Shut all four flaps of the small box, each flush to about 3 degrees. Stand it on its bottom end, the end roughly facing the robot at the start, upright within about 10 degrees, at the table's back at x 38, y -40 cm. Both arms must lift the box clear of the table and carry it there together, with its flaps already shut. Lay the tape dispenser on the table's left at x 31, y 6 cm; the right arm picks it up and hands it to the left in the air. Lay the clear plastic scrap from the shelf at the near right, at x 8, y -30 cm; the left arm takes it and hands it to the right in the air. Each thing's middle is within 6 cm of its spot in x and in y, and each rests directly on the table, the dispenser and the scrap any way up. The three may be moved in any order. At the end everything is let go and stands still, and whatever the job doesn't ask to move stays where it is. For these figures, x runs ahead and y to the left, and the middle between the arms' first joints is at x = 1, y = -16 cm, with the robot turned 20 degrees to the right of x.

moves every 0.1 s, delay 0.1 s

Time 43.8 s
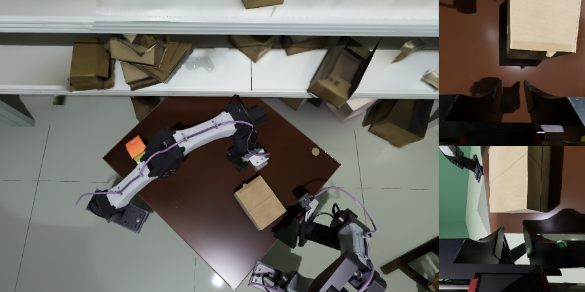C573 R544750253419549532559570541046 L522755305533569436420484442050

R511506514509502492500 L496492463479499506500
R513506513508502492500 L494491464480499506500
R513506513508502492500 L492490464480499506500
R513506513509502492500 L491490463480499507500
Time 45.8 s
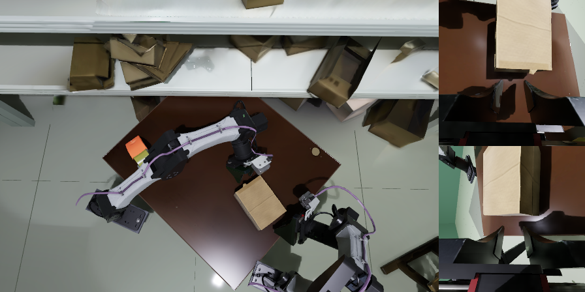C573 R547751256423552537564562545046 L521753295530558424422468446050

R491500512 L508500490
R490500512 L510500489
R491499511 L510499492502501497500
R492499510 L510498495502501496500
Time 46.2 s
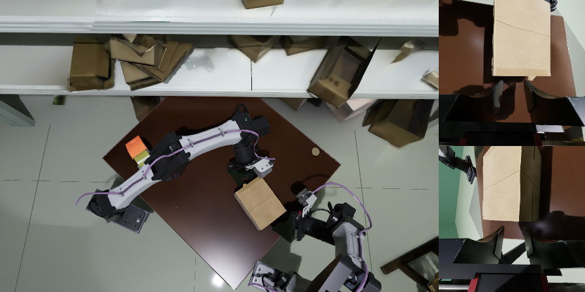C573 R545752259423552537563562546046 L521753292528558423423466446050

R492499509 L511498497502500496500
R491499509 L512498496503500495500
R491500508 L512498496503500495500
R493500505 L511497497502500495500
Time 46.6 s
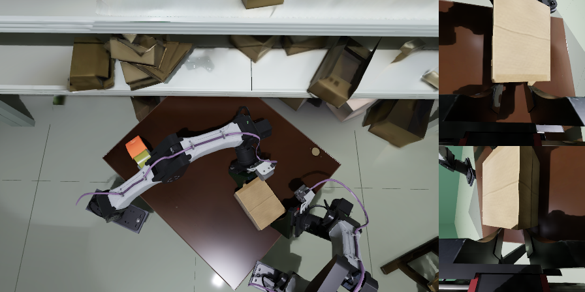C573 R543752262423552537564562545046 L522754290527558423423465446050

R494500503 L510496499502500495500
R494499503 L510495499503501494500
R495499503 L510495499503501494500
R495499503 L510495499503501494500
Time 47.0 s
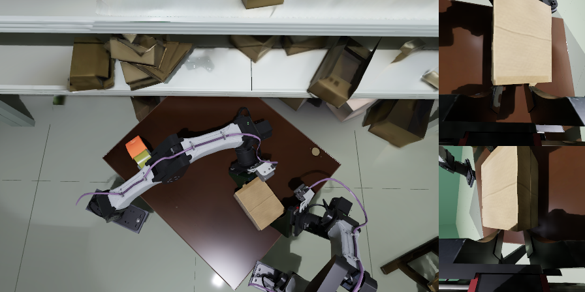C573 R543752262423553537564563544046 L522754290527558423424464446050

R495499503 L510495499503501494500
R495499503 L510495499502501494500
R496499503 L509495499502501494500
R497499504 L509495499502501495500
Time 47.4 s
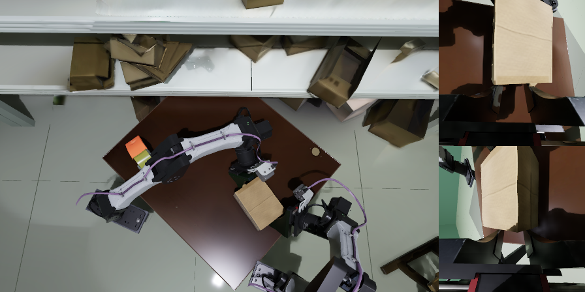C573 R543752261424553537565563543046 L522754290527559424424464446050

R497499504 L508495499502501495500
R497499504 L508495499502501495500
R497499504 L508495498502501495500
R497499504 L508495498502501495500
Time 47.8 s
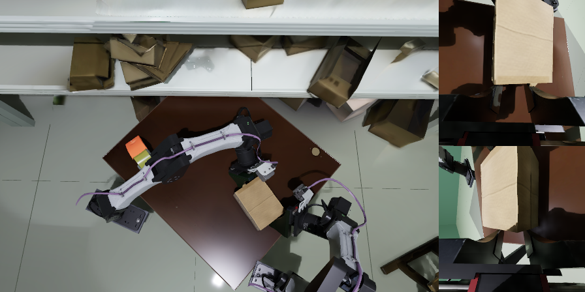C573 R543752261424553537565563543046 L522754290527559424424464445051

R497499504 L508495498501501495500
R497499504 L508495498501501495500
R498499504 L508494498501501495500
R498499504 L508495498501501495500
R498499504 L508495498501501495500
R497483505504500498500 L508478498503502492500
R497466505506500496500 L509461498505502490500
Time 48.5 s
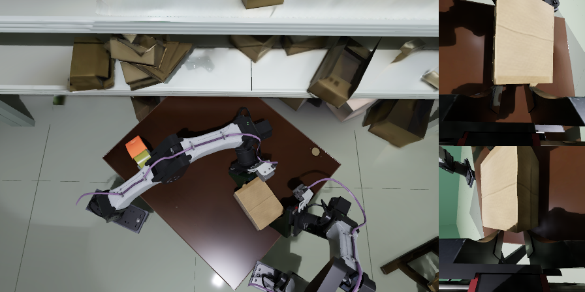C573 R543752261424554536565563543046 L522754290527559424424465445051

R499458513510500491500 L510452505508502484500
R499457519512500489500 L511447511511502479500
R499467526512500487500 L511454518512502476500
R501476530512501486500 L513464522512502474500
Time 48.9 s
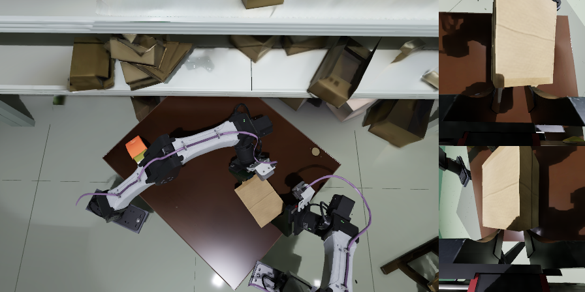C573 R543742264431560541572549549047 L523745293532564430421477443051

R505482536514501484500 L515474526513502473500
R509483542518501482500 L516479529514502472500
R511483546520501480500 L518479532515503471500
R512482548522501479500 L519477534517503470500
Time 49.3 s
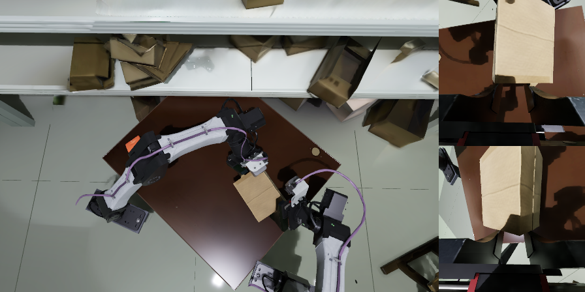C573 R543740270442568546579531553047 L524741300545564438419501442051

R513482549523501478500 L519476535518503469500
R513482550523501477500 L518475534519503469500
R513483550524501477500 L519475535519503469500
R514483550524501477500 L519475535519503469500
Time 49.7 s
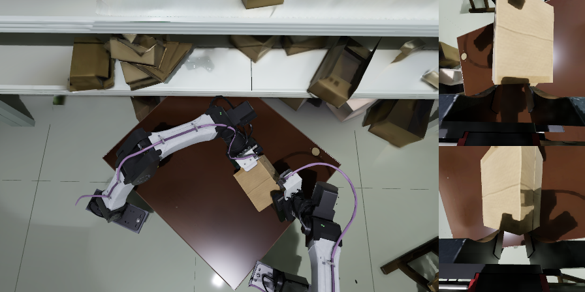C573 R544739279456571554582507557047 L525741309558561446421525444051

R514484550525501477500 L519475535519503469500
R513487549524501477500 L518475534519504469500
R514489549524501476500 L517474532519504468500
R515490549524501475500 L516473531519505468500
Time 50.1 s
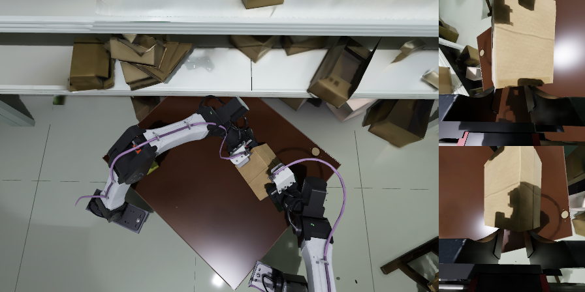C573 R545739287467570563581486557047 L527743318569557454428546448051

R517492550524501473500 L515473530519505468500
R518491551525501473500 L516471530520505468500
R518489551526501473500 L515472529520505468500
R517487551526501473500 L515473529520506468500
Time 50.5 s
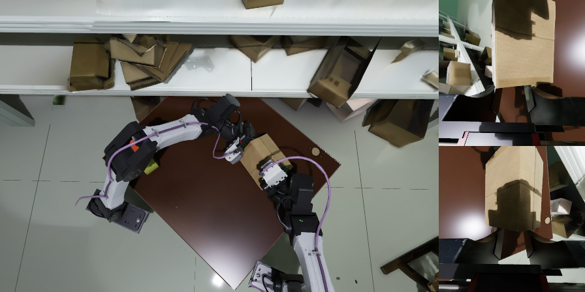C573 R547742296480566572574463555047 L529744327580547462440567457051

R515486550527501473500 L514477529521506468500
R513486550527500473500 L513484529520506469500
R512490544525500476500 L511499522517506475500
R511491538522501480500 L509506514514506480500
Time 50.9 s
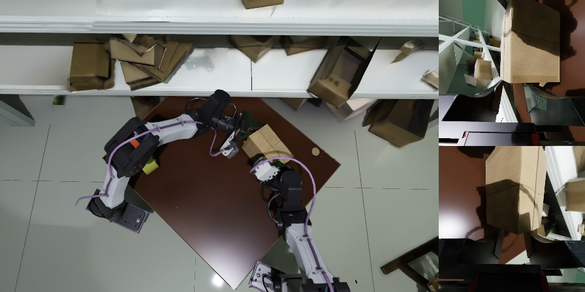C573 R550746306493558581561438549047 L532741337590530469461588471051

R509491532520501484500 L507507509512505484500
R505486526517500488500 L504508504508505489500
R502488521514499492500 L502512500505504493500
R500490517512499494500 L501515496502504496500
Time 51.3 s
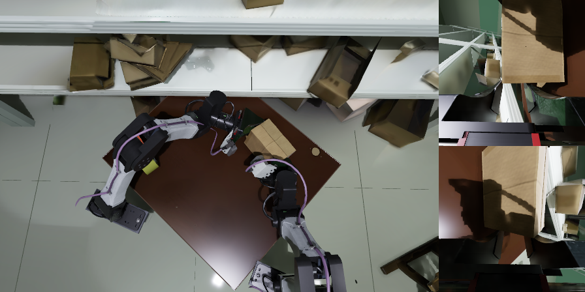C573 R552749311500551586555428543047 L534742341593521471473594481051

R499492515510499495500 L500517495501504498500
R499495513509499495500 L500520494500504499500
R498497512508498496500 L499523493499504500500
R498499511507498496500 L499525492498504501500
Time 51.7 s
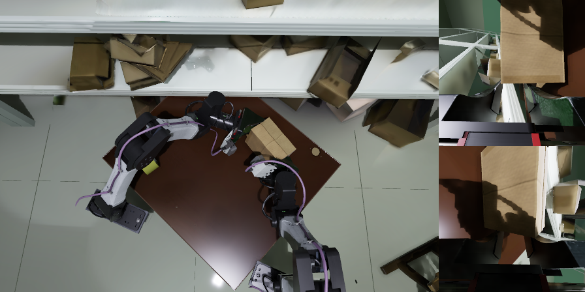C573 R553750312501548588554426540047 L534742342594518471476596484051

R497498510506498496500 L498527491497504502500
R497496510506498497500 L498527491496504503500
R497495509506498497500 L498526490496504504500
R497495509505498497500 L497527490495504505500
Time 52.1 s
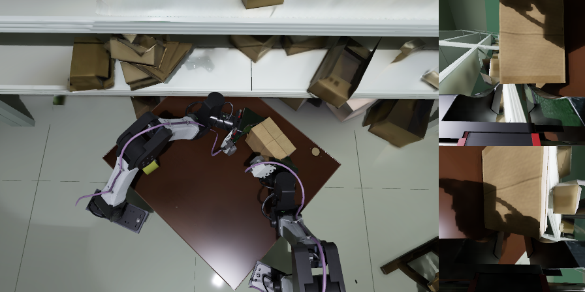C573 R553751312501547588554425539047 L535742342594517471479597486051

R497494509505498497500 L497527490495504505500
R497494509505498497500 L497526490495504505500
R497494508505498497500 L498526490494504505500
R497493507504498498500 L498524489494503506500
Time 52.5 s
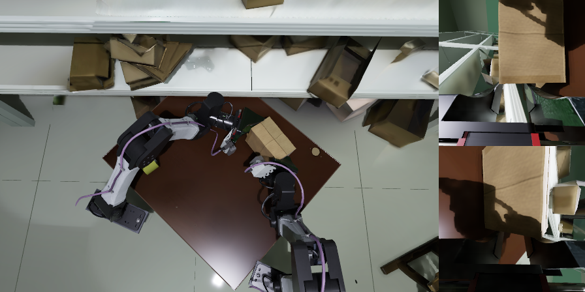C573 R553751313502546589553424539047 L534742343594516471480597488051

R497493507504499498500 L498523489493503506500
R497493507504499498500 L498523489493502507500
R498493507504499498500 L498523489493502507500
R498493506504499499500 L498523489493502507500
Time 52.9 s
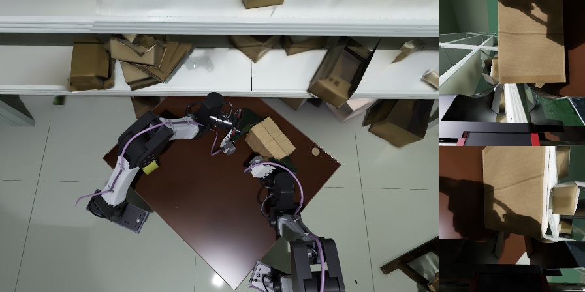C573 R553751313502546589552424538047 L534742343594515471481598489051

R498493506503499499500 L499523489493502507500
R498493506503499499500 L499523489493502507500
R498493506503499499500 L499523489493502507500
R498493506503499499500 L499523489492502507500
R498493506503499499500 L499523489492502507500
R500500500500500500500 L500500500500500500500
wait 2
L500502499
R499502499502500497500 L498504498501500498500
R498503499504500494500 L496506496503500495500
R497505498506500492500 L494508495505500493500
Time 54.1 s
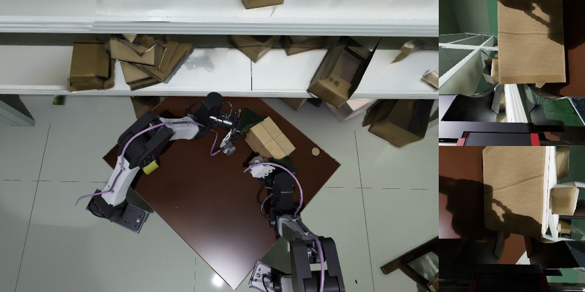C573 R553752313502545589551423538047 L534742343595515471482598490051

R497504498507500491500 L493510495505500492500
R503501495506500493500 L491509502503500495500
R509496491505501495500 L489507509
R517490481504502498500 L483502520
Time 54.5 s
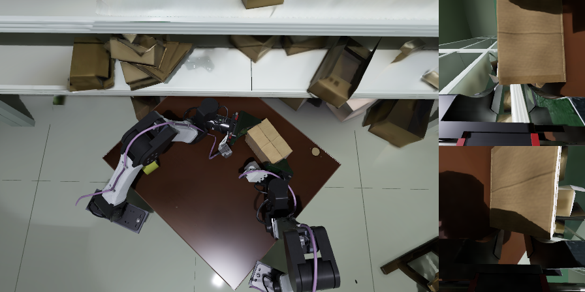C573 R551755311503541591544418536047 L533743341595508469491600499051

R523488472503503498500 L476498532497498501500
R520477461501504502500 L474477540497496502500
R516466456501505504500 L473456549498493502500
R508466466498506510507 L477438550499488498500
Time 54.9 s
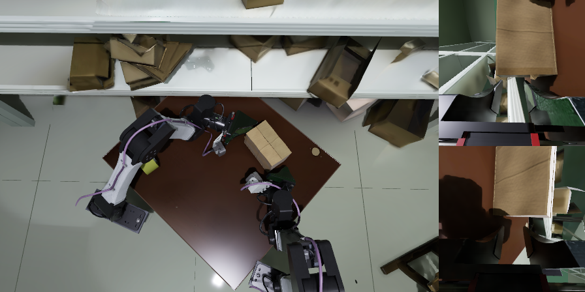C573 R551751302499539592544417536046 L528745342593509463487599492051

R509487476494507509507 L486433541504489495500
R507509480486507513500 L487428539503486492500
R508516483484507512500 L488440537502486493500
R504501488487507517500 L484446540498480491495
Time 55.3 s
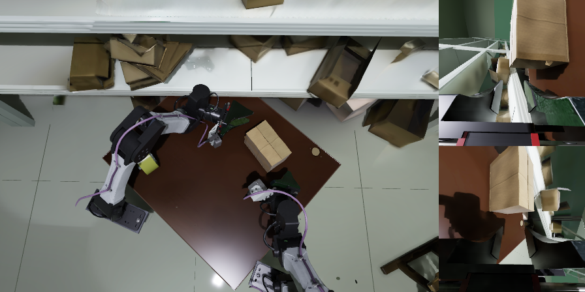C573 R549743296494539592550422537053 L525737347593508465486598487051

R502488494490507521500 L481446543496475489495
R501487495489508524500 L479447544494470486494
R500489494488507526500 L479445547493467484500
R503496493489507519506 L482444545498471485495
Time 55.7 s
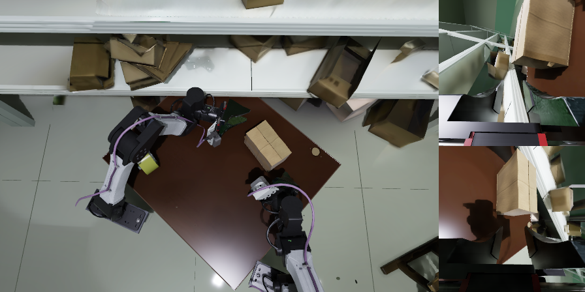C573 R545739296484545588565438544053 L522737349597504475489595470044

R507500493492508513506 L485443542503476486500
R505496493491507514500 L484443542502474485500
R503489496491507519500 L481446542498470484500
R501481498491508523500 L478448542495466483500
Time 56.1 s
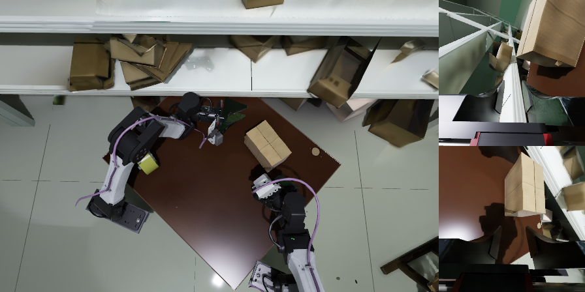C573 R542740294476550583572452549059 L520736352599499488496592461041

R498479498491507525500 L477446544494464482500
R501486496492507519505 L481442540499470483494
R505492495494507512505 L483440537504476484494
R504491495493507514500 L479441539502474483500
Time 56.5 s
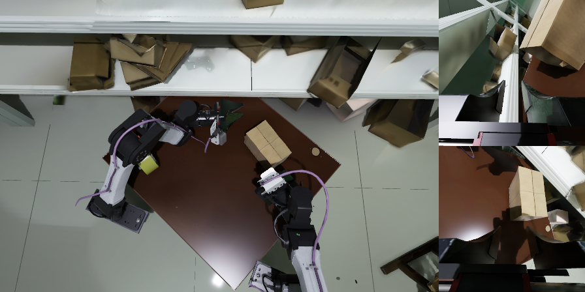C573 R539736294467549580580469552063 L519736355600497505505587451036

R502486497491507519500 L476444539498470482500
R500481499490507523500 L474445539495467481500
R498480499490507525500 L473443539494465480500
R500489497490506519505 L474441538498470481494
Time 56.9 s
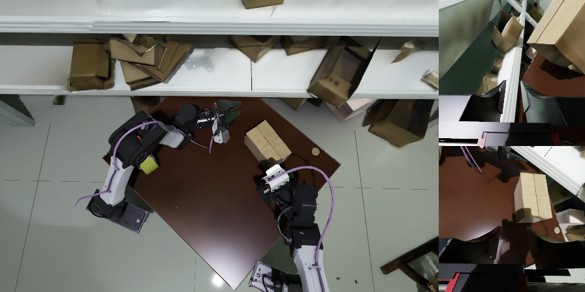C573 R536731295458546578584487553063 L517737357598496521516581444036

R504496496491506512505 L475440536502475483494
R503494497490506514500 L473442537501473482500
R501489498490507519500 L470444537498470481500
R499485499488507523500 L469444537495466480500
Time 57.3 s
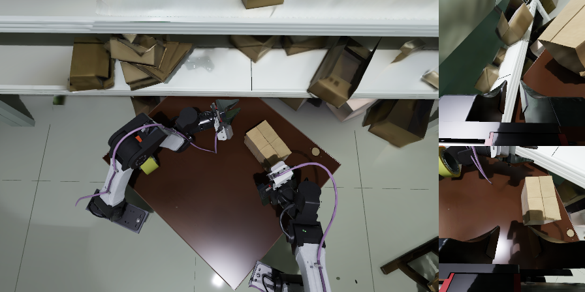C573 R533730294451545575584503554068 L515737360594495535526576440030

R497484499488506525500 L467443537494465479500
R501487500490506519500 L468443536497469481494
R500486500490506520500 L466448536495469482494
R499483502490506521500 L464454537493467482500
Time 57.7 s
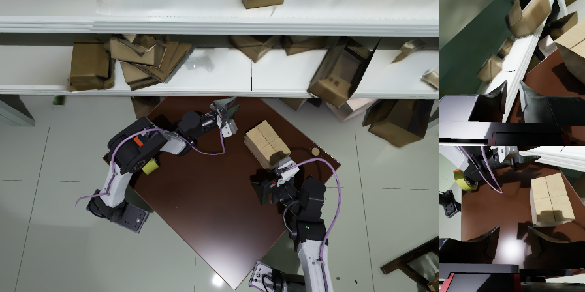C573 R529728292442541570581524553068 L514733363586492551542568440025

R497479504490506524506 L463457536490465482500
R496476506490506526506 L462458535489464481500
R496475506490506527506 L461456535489463481494
R496474506490506527500 L460455536489463480494
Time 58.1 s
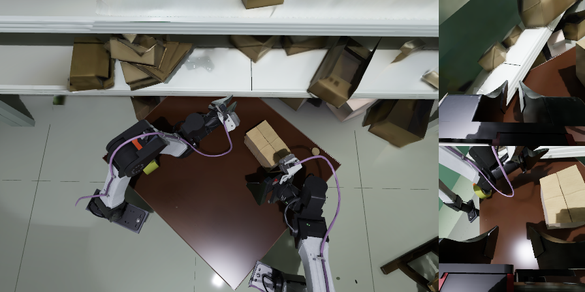C573 R525724292433533566573548549074 L510735366573498568557557440023

R496475506490506527500 L461453536489462480493
R496477505490505527500 L461451536490462479500
R496481503489505527505 L461452534490462480495
R496484502487505528505 L460454532490462480500
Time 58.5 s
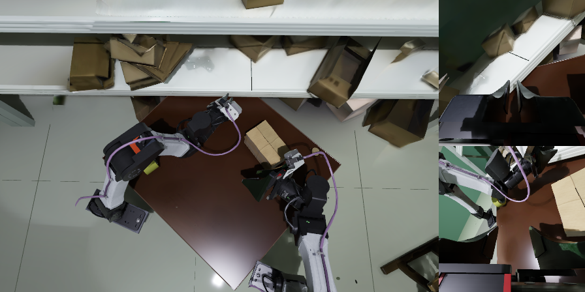C573 R520717293426520564558568545078 L507734370556506582573543447015

R495483503487505528505 L459456531490462481495
R495481504488505528500 L459456530490463481500
R495479504489505528500 L459457529490463481500
R493477504489505528500 L458457528490463482500
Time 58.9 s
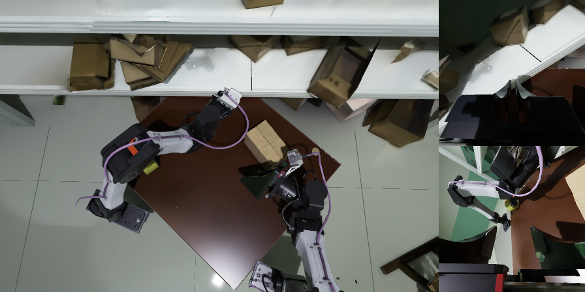C573 R517715293423510563541583537082 L504734374540515590585531457010

R493476505489505528505 L457457528490462483500
R494475506490505528505 L455458528490462484500
R500479507492507521500 L453459530491462484500
R506484509495508514500 L449464533491462486500
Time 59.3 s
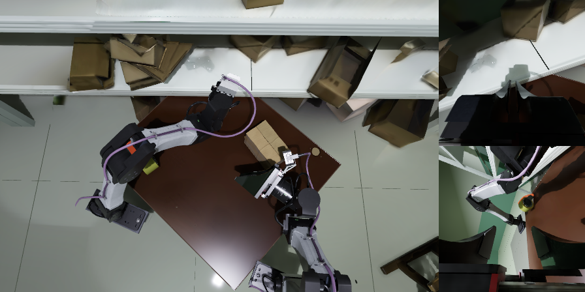C573 R511711291419496559516595528087 L502732378520531593596515474010

R510487510497510509500 L444470542492464488490
R511492511497510506500 L443478546494467492490
R511497512496510505500 L446488542495472495500
R511499512496510504500 L451491536498477499500
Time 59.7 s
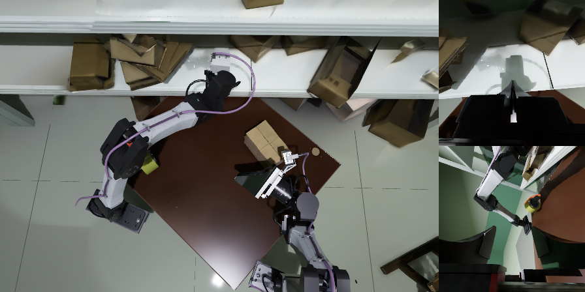C573 R511707291420492560512595528087 L495728388505541591600503494000

R510500510497509503500 L458486531502482499500
R509500509498507502500 L465478531506486499500
R506499506499505501500 L468473531508487498500
R504499504 L471471531509488498500
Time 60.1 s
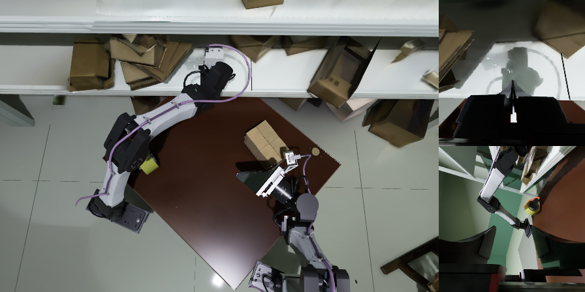C573 R512708293424492564511596525087 L490732392499546589600504499000

R503499502 L472470530509488498500
R502499500 L473471529509489498500
L473471529509489499500
L472471529509489499500
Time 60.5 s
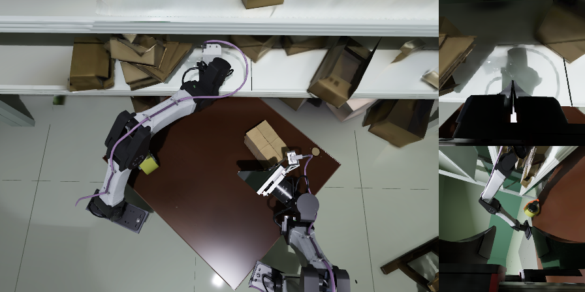C573 R513707294425492566511596525087 L489732395499546589600503500000

L472470527509489499500
L473470524509490500500
L474469522509490500500
L475469521509490500500
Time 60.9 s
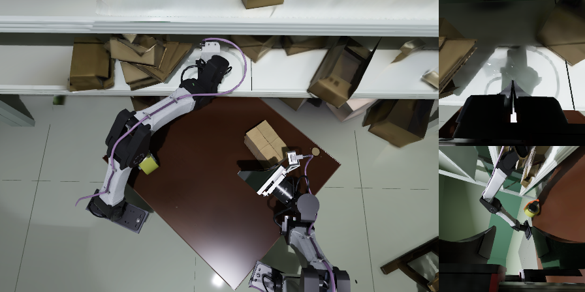C573 R513707294425491566511596525087 L488733397499547588600503500000

L475469521509489499500
L475469521509489499500
L476472518509489500500
L480479512507491501500
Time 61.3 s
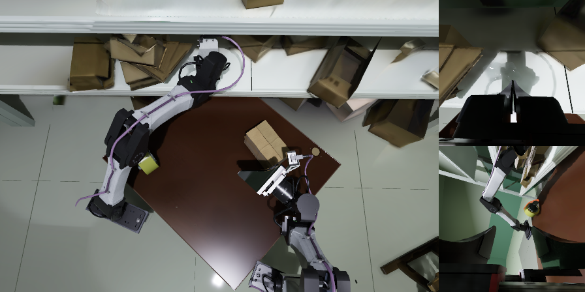C573 R513707294425492566511596524087 L485729401497544590600501503000

L488485505506493501500
L494486503505495500500
L497487502504497499500
L500488501503498499500
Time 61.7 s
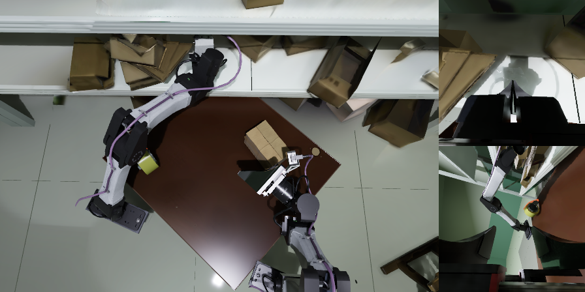C573 R513707294425492566511596524087 L482728402491542590600504508000

L501490501503499498500
L502492500
L502495499
L502496498
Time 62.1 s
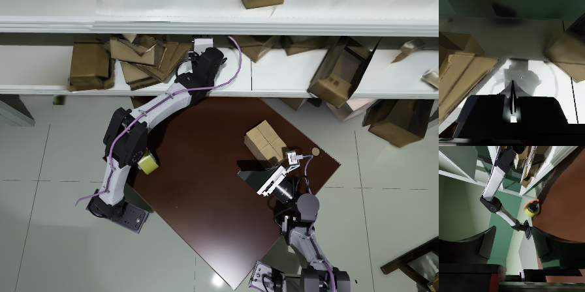C573 R513707294425492566511596524087 L481726403490539591599503510000

L501497498
L500497498
L500497499
L500498499
hold
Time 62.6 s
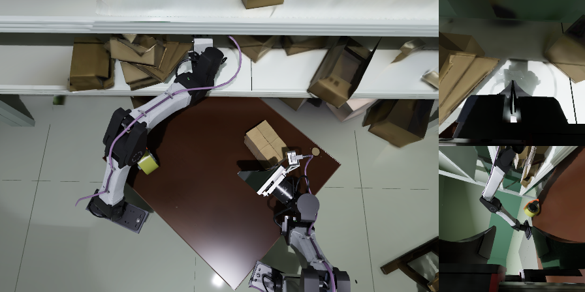C573 R513707294425492566511596524087 L481725403490539592599502510000

L500502499
L500503499
L500503499
L500503499
L500503499
L501505511
L503506523
L505507534
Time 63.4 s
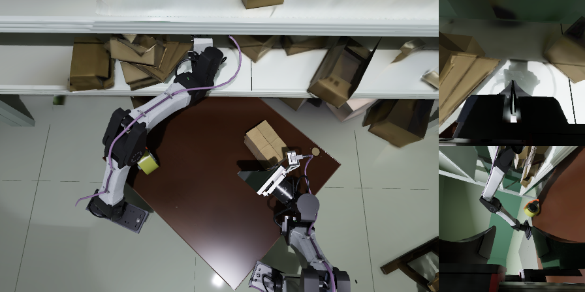C573 R513707294425492566511596524087 L482722404490537592599500510000

L503519541497501502500
L499542533492502506500
L499556524490503508500
L500559512490503508500
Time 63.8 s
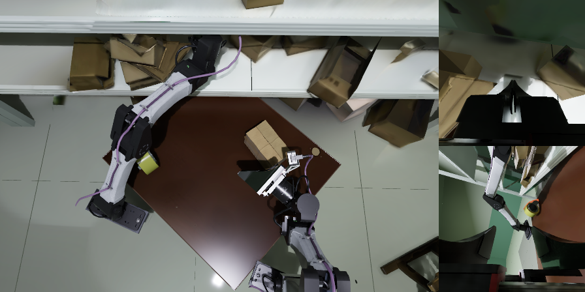C573 R513707294425492566511596524087 L483720416490533594599495512000

L502556505491503507500
L502544503493503505500
L501537503494503505500
L503537499494503505500
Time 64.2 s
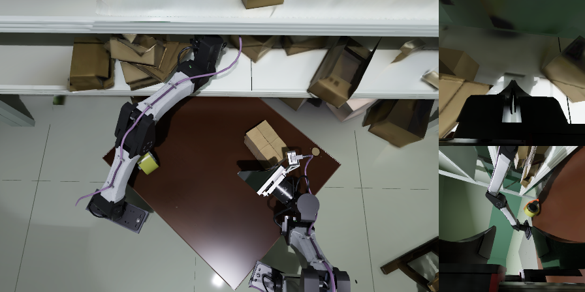C573 R513707294425492566511596524087 L483725416490535593599498512000

L505538495494503505500
L507539492494503504500
L509534491495502503500
L511527490497502502500
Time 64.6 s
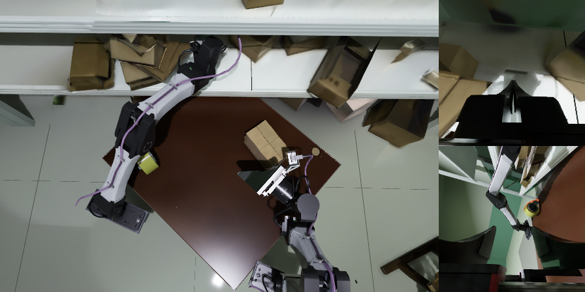C573 R513707294425492566511596524087 L482730415489539592599501511000

L513522489
L510519492
L507517491
L506518490497501502500
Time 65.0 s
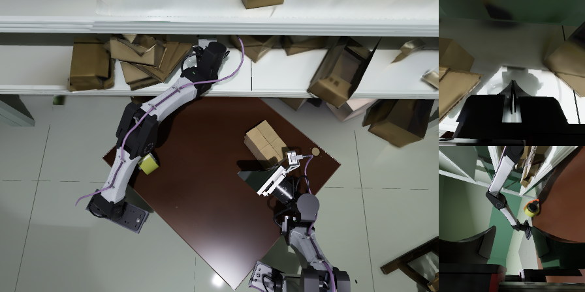C573 R513707294425492566511596524087 L485732413490537592599500510000

L506518488497500502500
L507518487496501502500
L507518486496501503500
L506519486496501503500
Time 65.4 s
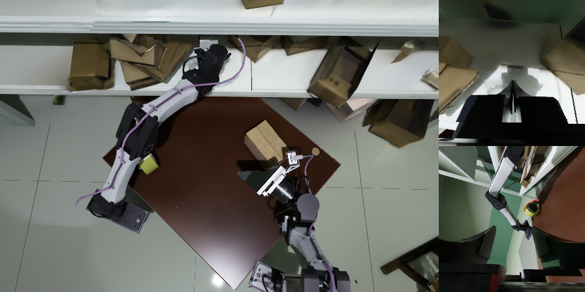C573 R513707294425492566511596524087 L486732411491536593600500510000

L504519489496500503500
L503519491495500503500
L501518493495500503500
L500519494495500503500
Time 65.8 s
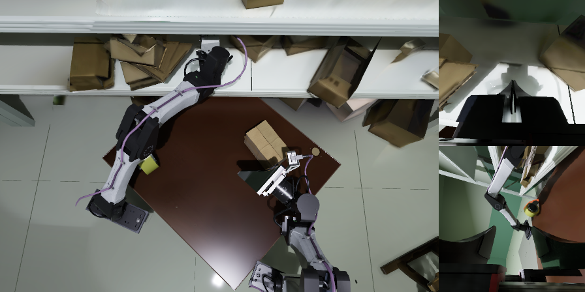C573 R513707294425492566511596524087 L488732410491536593600499510000

L500519494495500503500
L500519494495500503500
L500518494495500504500
L500518494495500504500
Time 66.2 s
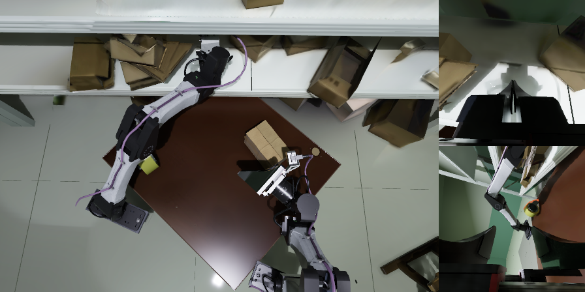C573 R513707294425492566511596524087 L488732410491536593599499510000

L499517495495501504500
L499516496496501503500
L500515497496501503500
L500515497496501503500
L500515497496501503500
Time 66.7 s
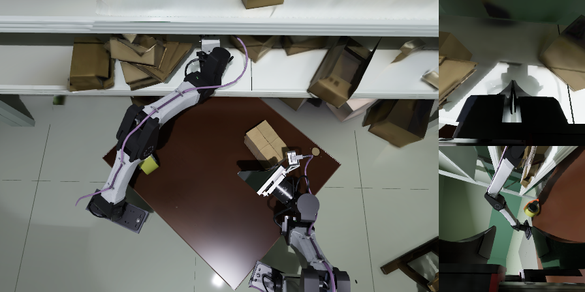C573 R513707294425492566511596524087 L488732409490536593599499511000

L500514498497501503500
L500514498497501502500
L500514498497501502500
L500513498497501502500
L500513498497501502500
L499513498497501502500
L499512498497500502500
